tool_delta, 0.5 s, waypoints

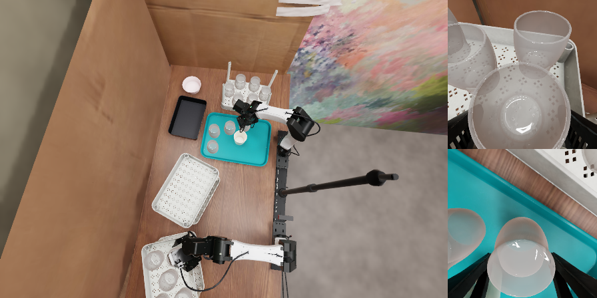R 133 1229 507, -5 99 15, 93 -1 38, 59. L -188 1012 -183, -73 60 -32, -40 0 91, 80. Camera 1310, 0 96 27, 100 0 0

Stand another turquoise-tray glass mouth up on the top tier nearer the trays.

R526496406519507499482 L498515421491493494510
